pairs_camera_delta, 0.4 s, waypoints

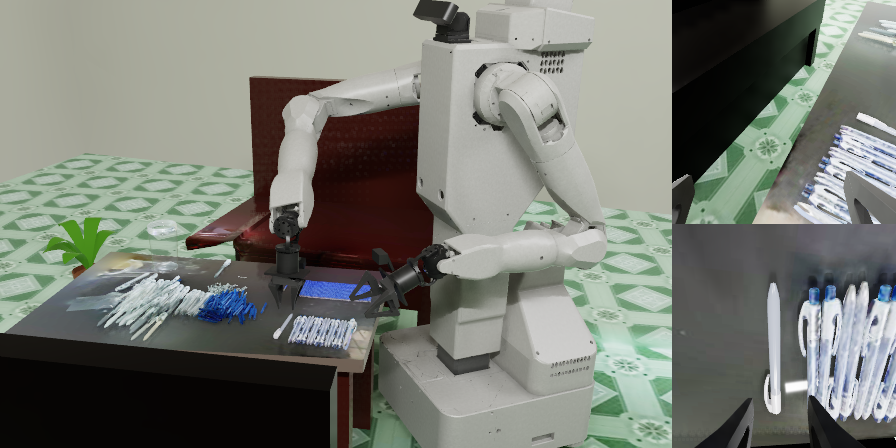R -127 207 1816, -4 97 22, 97 9 -23, 34. L 60 190 1662, -86 48 -17, -35 -31 88, 89. Camera 880, 0 -94 -34

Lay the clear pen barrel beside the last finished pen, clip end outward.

R: position x=-4 y=-27 z=-7 rotation rx=-0.7 ry=-0.1 rz=+0.3 grip=+12 | L: position x=+0 y=+0 z=+0
